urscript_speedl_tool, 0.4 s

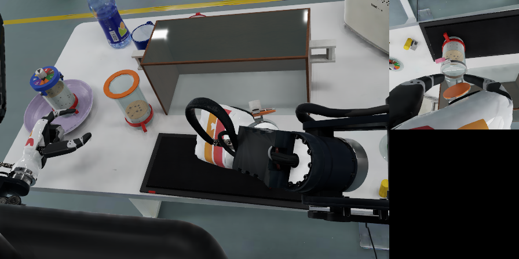R -59 511 338, 16 89 42, -93 -1 36, 27, tips -8 107 204, -9 158 208, -16 119 145, -37 124 145, -55 128 144. L -435 618 540, 86 23 46, -47 0 88, 88, tips -16 92 184, -16 204 187, 1 134 131, 21 141 129, 39 150 128. Camera 715, -20 77 60, 97 25 0

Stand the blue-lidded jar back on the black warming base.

speedl(in_tool([0.000, 0.000, 0.000, 0.00, 0.00, 0.00]), a=5) # right
rq_move(172) # right
set_thumb([0.000, 0.000, 0.000]) # right
set_index([0.000, 0.000, 0.000]) # right
set_middle([0.000, 0.000, 0.000]) # right
set_ring([0.000, 0.000, 0.000]) # right
set_little([0.000, 0.000, 0.000]) # right
speedl(in_tool([0.049, 0.212, -0.145, -0.36, 0.00, -0.10]), a=5) # left
rq_move(0) # left
set_thumb([0.000, 0.000, 0.000]) # left
set_index([0.000, 0.000, 0.000]) # left
set_middle([0.000, 0.000, 0.000]) # left
set_ring([0.000, 0.000, 0.000]) # left
set_little([0.000, 0.000, 0.000]) # left
